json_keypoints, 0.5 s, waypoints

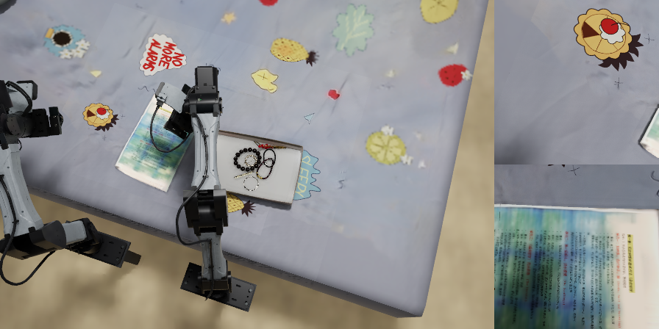R 401 61 210, 2 67 -74, 100 -4 -1, 89. L 242 344 316, 44 17 -88, 38 -92 1, 98. Camera -4 -291 1366, 27 9 -96, 31 -95 0
{"right": {"points": [399.1, -19.6, 298.7, 346.8, 63.3, 210.6, 456.0, 58.6, 209.1]}, "left": {"points": [188.7, 322.9, 421.4, 264.1, 289.1, 316.3, 218.9, 398.2, 315.1]}}

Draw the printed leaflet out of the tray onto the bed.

{"right": {"points": [392.4, -25.2, 311.8, 343.0, 57.0, 221.2, 452.8, 51.6, 223.0]}, "left": {"points": [188.6, 322.9, 421.2, 264.1, 289.1, 316.0, 218.8, 398.3, 314.9]}}
